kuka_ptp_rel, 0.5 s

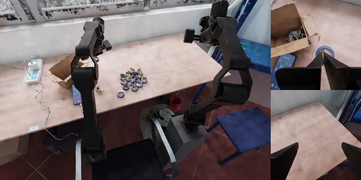R joints -27 70 74 -45 -1 1, 315 -387 270, 68 -32 -66, -44 -90 -2, 86. L joints -15 124 120 -63 -22 -33, 506 164 157, 45 27 -85, 41 -91 -7, 2. Camera -214 121 658, 61 -18 -77, -29 -96 0

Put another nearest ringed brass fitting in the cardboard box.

R: GRIP(86.0)
L: PTP_REL {A1 4.89, A2 6.59, A3 9.42, A4 -0.25, A5 -3.16, A6 -7.14}
L: GRIP(0.0)
